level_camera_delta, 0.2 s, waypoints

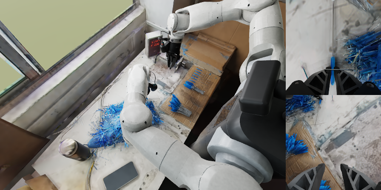R 173 682 595, -7 93 -37, -27 34 90, 27. L 12 819 451, 12 99 1, 2 0 -100, 4. Camera 833, 0 87 50, 100 0 0

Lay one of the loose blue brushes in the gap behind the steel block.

R500500500500500500499 L502488516500500500496
